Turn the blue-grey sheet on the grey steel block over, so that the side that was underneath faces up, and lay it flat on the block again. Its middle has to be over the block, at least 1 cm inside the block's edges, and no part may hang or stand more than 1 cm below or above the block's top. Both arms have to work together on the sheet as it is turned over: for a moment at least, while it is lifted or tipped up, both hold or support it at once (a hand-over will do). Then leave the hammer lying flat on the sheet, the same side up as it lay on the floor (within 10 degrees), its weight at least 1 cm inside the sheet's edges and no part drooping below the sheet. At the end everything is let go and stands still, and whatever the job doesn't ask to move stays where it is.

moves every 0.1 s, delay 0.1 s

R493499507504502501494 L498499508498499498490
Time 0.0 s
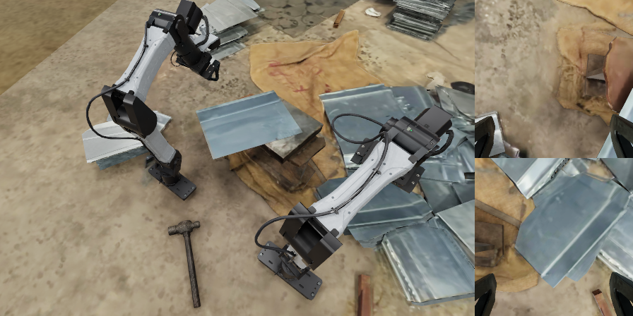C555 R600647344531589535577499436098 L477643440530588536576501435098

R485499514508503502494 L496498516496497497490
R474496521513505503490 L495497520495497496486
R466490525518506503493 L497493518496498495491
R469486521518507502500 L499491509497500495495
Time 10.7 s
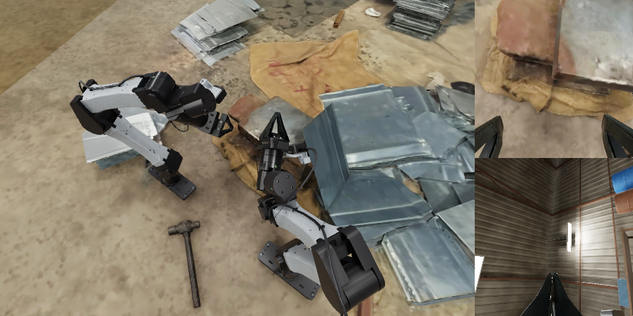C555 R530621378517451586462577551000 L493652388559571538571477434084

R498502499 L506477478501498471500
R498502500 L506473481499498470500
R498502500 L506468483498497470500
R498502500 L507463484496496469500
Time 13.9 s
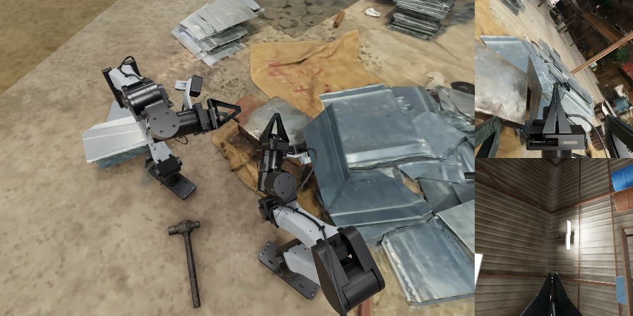C555 R530622378515451586462577551000 L503615368591512540535424445089

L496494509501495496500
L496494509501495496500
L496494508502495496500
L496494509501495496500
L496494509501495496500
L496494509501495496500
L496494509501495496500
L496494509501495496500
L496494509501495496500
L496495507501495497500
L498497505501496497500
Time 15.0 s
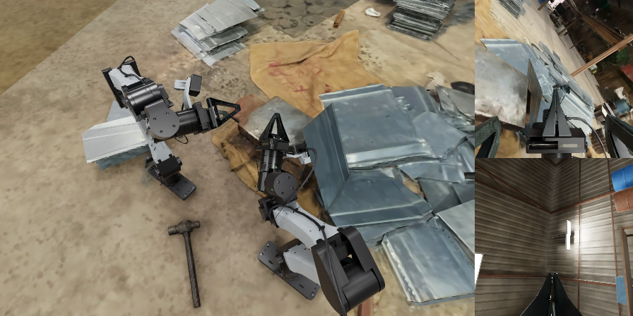C555 R530622378515451586462577551000 L503614369590511542535424445089

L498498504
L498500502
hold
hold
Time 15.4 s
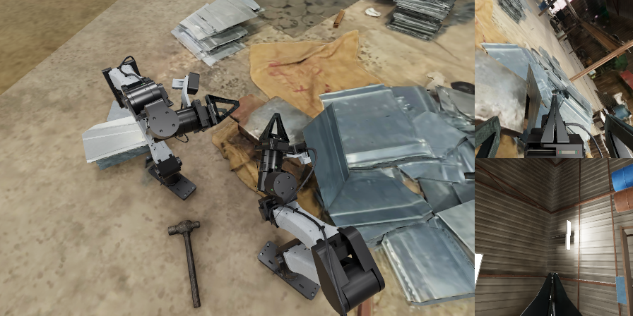C555 R530622378515451586462577551000 L502613370589509545534423446089

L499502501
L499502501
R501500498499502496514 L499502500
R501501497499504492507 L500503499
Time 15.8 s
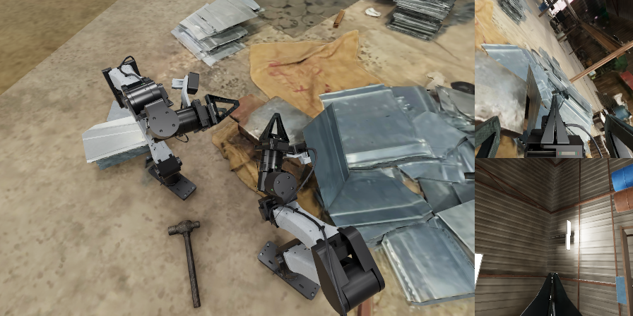C555 R530622378515451586462577551001 L502613371589508545534423446089

R501502494498508485506 L500503499
R500505495496511480500 L499502500
R501505493496513476506 L500502500
R501506493495514474505 L499502500
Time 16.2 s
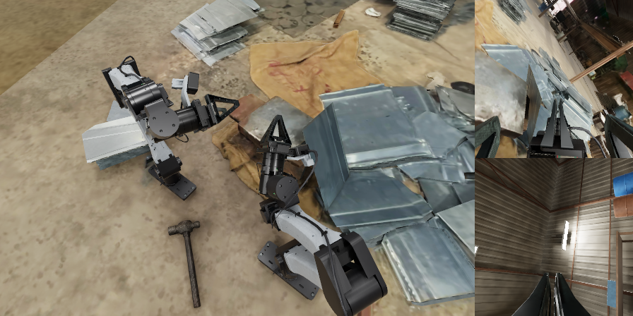C555 R531621376515449585474581553008 L502613371589508545534423446089

R500507494495515472507 L502503501500500502495
R499508496494516471505 L505503502500500504495
R499509497494516471507 L507503504498500505491
R499510497493516471505 L510503502497501507494
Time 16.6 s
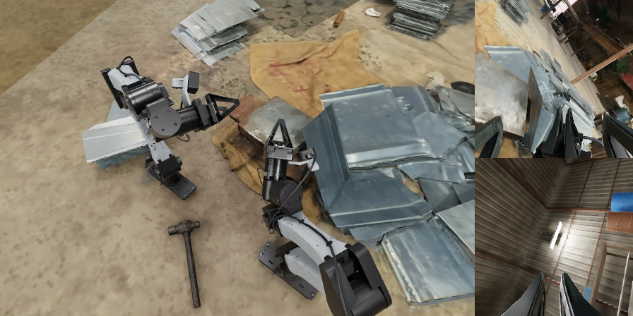C555 R532621372514447583500584554017 L503613372588509547536423447083

R499509497494516471506 L513503500496503509491
R499509497494516471500 L515505499497504510494
R499511499493516470507 L517508499497505512491
R499511499493517470505 L519508498496505513494
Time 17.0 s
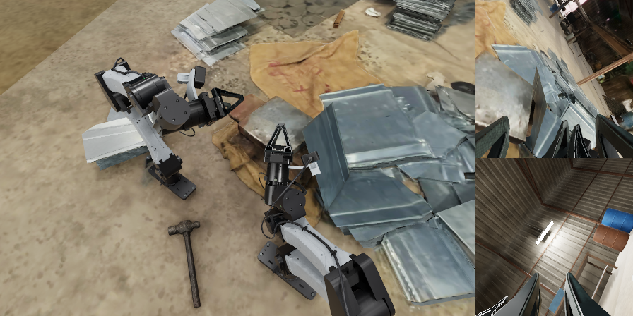C555 R533622369512445583528582550025 L505613375585515550542423452072

R499511499493517470507 L521506497495506513491
R499511500493517470500 L522508496495507514494
R499512500493517470507 L522511497495508514491
R499512500493517470500 L522511497494509514494
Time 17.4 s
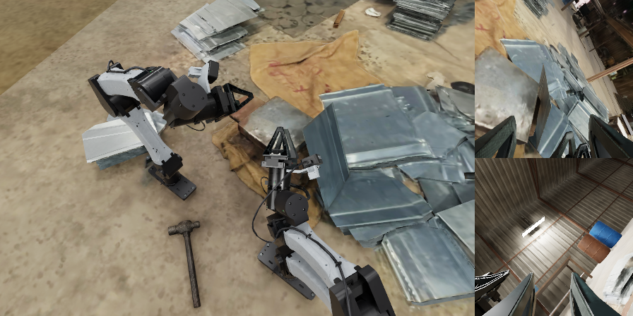C555 R534622366510444582554572543033 L512613378583526550550425457061

R499512501493517470506 L523511495494510513491
R499512501493517470500 L523510495493511512494
R499512502493517470507 L524510494493511512491
R499513502493517471505 L526512494493512512494
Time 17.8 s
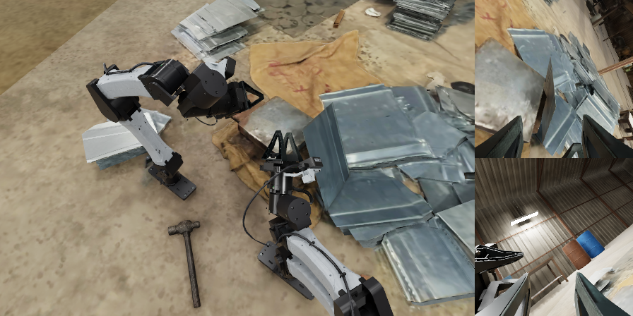C555 R535623363508443582576557532041 L518616380580538546557428460050

R499513502493518471507 L527512492493513512494
R499512502493518471500 L527513492492513511500
R499512502493517470506 L527513491492514510500
R499512502493517471500 L527514491492514510500
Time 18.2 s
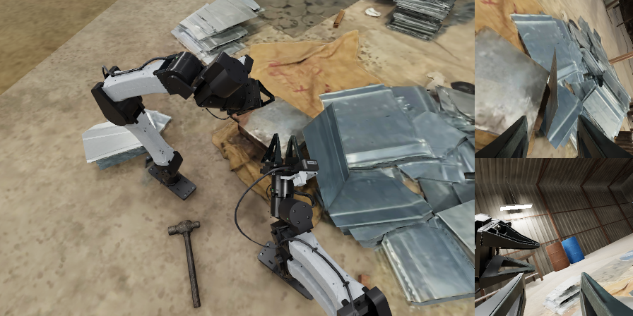C555 R536623361506443582593533516050 L527620382577550539563432462043

R498513502493517471507 L527515489492514510500
R498513503493517471505 L528515488492514509500
R498514504492517470507 L528517487492514509500
R499513503493517471500 L527518487492514508500
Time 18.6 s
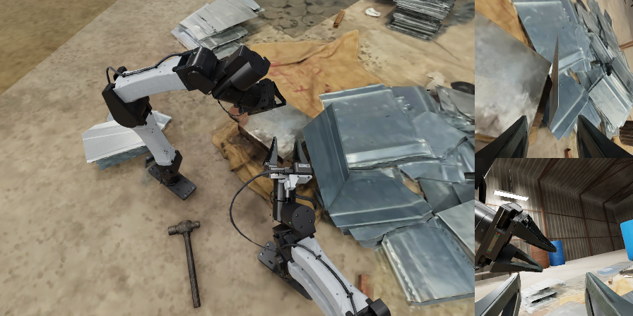C555 R537623359504443582600509501058 L535625382574560530567436462043

R499512502493517471507 L526518486492514508500
R498513503493517471500 L525518485492514507500
R498512503493517471506 L523517484493513507500
R498512503493516472500 L521517484494512506500
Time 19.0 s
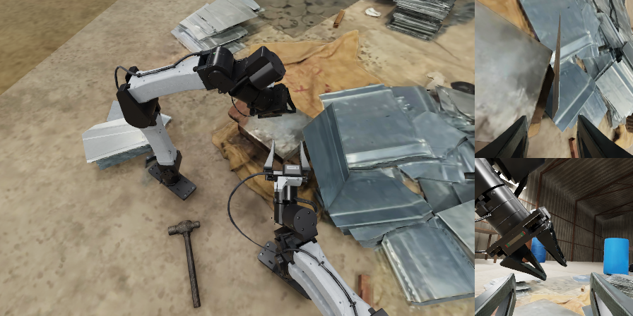C555 R537623357503443582598487488065 L541630381571567522569439461043

R499512504494512478500 L515511486495510504500
R500511503494512479505 L513509488495509503500
R499511503494512480505 L512507489495509502500
R499510503495511482500 L512506489496508502500
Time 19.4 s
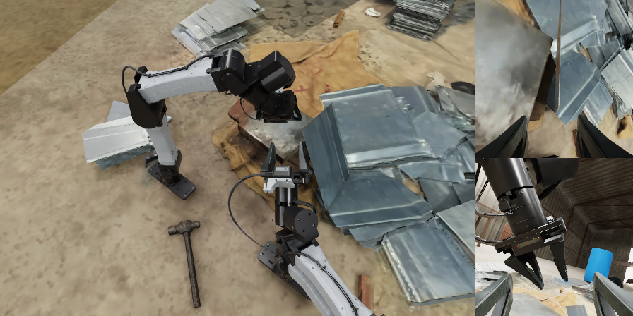C555 R536624356501444583592467477071 L545635379568572515570442459043

R500510504495510483505 L511508489496508502500
R501510503495510485505 L511507489497507502500
R502508502495510485500 L510507489497507502500
R501508503496508489500 L509504490497506501500
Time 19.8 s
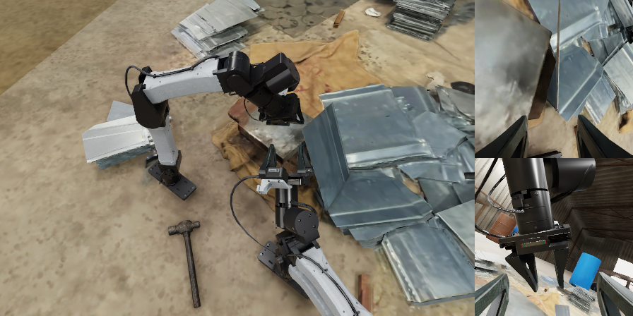C555 R536625356499446584582452470076 L547637377567574511570443457043

R501508504495508489500 L509505490497506501500
R502508503496507490500 L509505490496506501500
R502507503496506492500 L508503491497505501500
R502506503497505495500 L507502492497505501500
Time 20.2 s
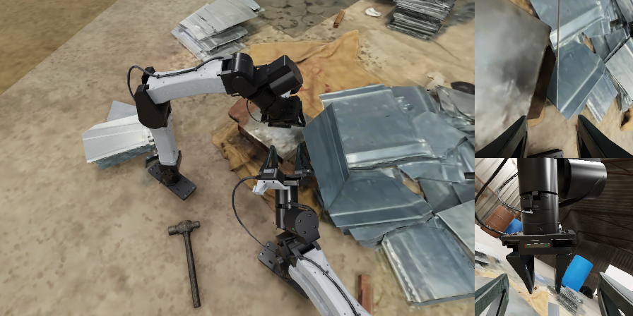C555 R536625356498447584577445467076 L548639377566575510570444457043

R501506504496503497500 L505501493497504500500
R502506504496503498500 L504500493497504500500
R502506504497503499500 L504501494498504500500
R502504503497503500500 L504501494498504500500
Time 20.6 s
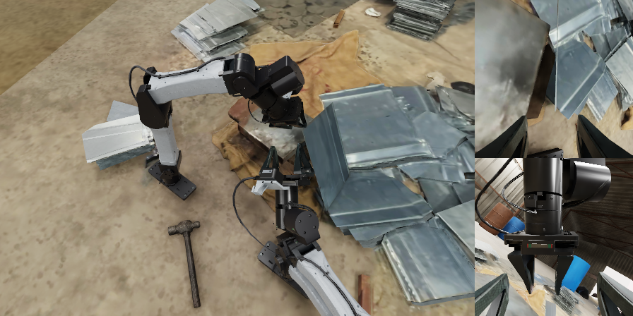C555 R536626356498447585574442466076 L549639376565575509571444456043

R503503503498502500500 L504500494498504500500
R503503503498502500500 L504501494498504500500
R503503503498503500500 L504501494498504500500
R503503503498502500500 L504500494498504500500
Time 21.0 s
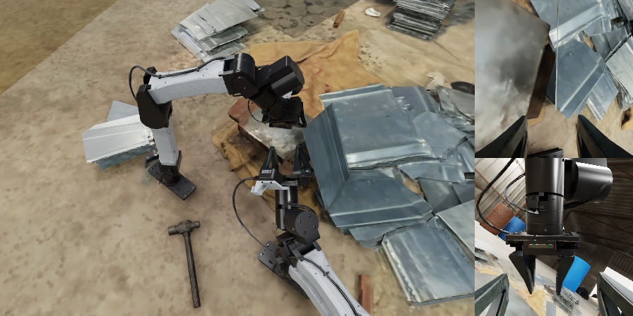C555 R535626356497448585574442467076 L549639376565575509571444456043

R503503503498502501500 L504500494497504500500
R503503503498502501500 L504500494497504500500
R503503503498502501500 L505500494497504500500
R503503503498502501500 L505500494498504500500
R503503503498502501500 L505500493498504500500
R503503503498502500500 L505501493498504500500
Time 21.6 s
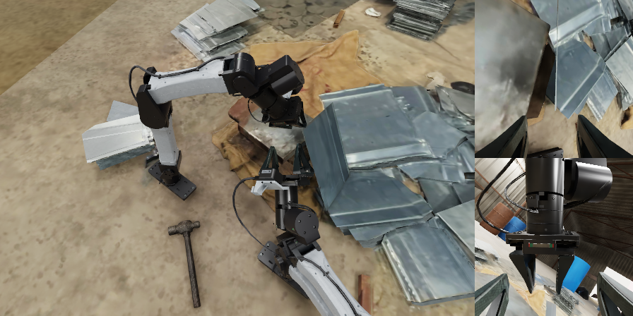C555 R535626356497448585574442467076 L549639376565575509570444456043

R503503503498502501500 L505501494498504500500
R502503503498502501500 L505501494498504500500
R502503503498502501500 L504501494498504500500
R502503503 L504501494498504500500
R503503503498502500500 L505501494498504500500
R503503503498502500500 L505501493498504500500
R502503503 L505501494498504500500
R502503503 L505501494498504500500
R502503503 L504501494498504500500
R502503503 L511506492498503499500
R501503503 L517511491498503498500
R501503503 L526520490498504498500
R501503502 L534530488498504497500
R501503502 L537535489498504498500
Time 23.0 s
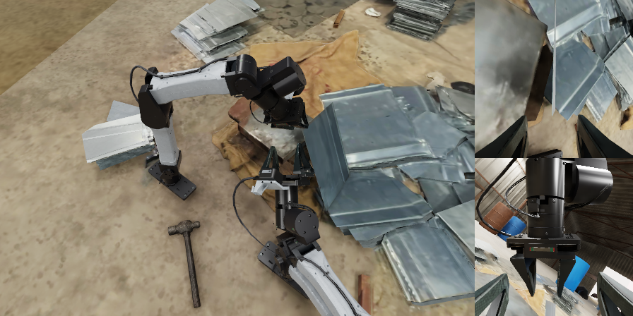C555 R535626356497448585574442466076 L551641376566575509570444456043

R501503502 L535532491498504497500
R501503502 L531523493498503496500
R501502502 L526518492498504496500
R501502502 L523515493498504496500
